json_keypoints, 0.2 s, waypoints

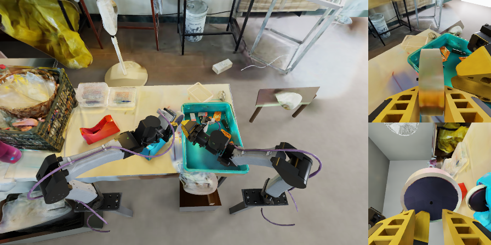R 282 -10 227, 67 75 -1, -1 -1 -100, 28. L 290 42 238, 67 -60 -44, -67 -74 -1, 22. Camera -144 17 987, 50 -3 -87, -3 -100 2
{"right": {"points": [202.1, -99.2, 228.2, 282.3, -9.5, 250.5, 282.0, -10.1, 202.7]}, "left": {"points": [209.2, 113.6, 290.6, 275.7, 26.3, 237.7, 303.8, 57.6, 238.2]}}

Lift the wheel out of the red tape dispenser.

{"right": {"points": [213.1, -83.5, 225.6, 293.4, 6.4, 246.4, 292.6, 5.4, 198.6]}, "left": {"points": [208.5, 116.3, 289.7, 278.3, 33.3, 236.3, 298.1, 55.2, 236.3]}}
